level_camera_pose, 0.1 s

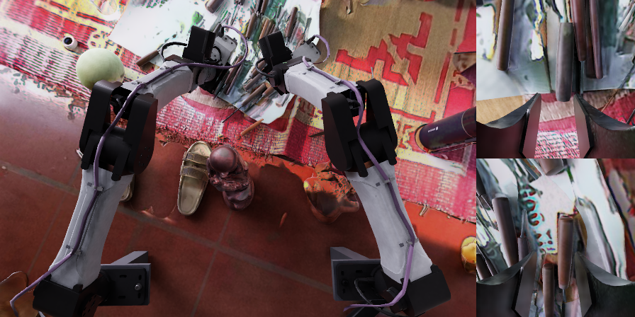R 137 781 384, 27 82 51, 67 23 -71, 44. L -78 773 370, 25 86 45, 80 7 -59, 38. Camera 835, 1 99 15, 100 -1 0
R534695346527582551567523429044 L481693342525586545580507441038

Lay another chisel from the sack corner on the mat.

R535701344531582548567516428045
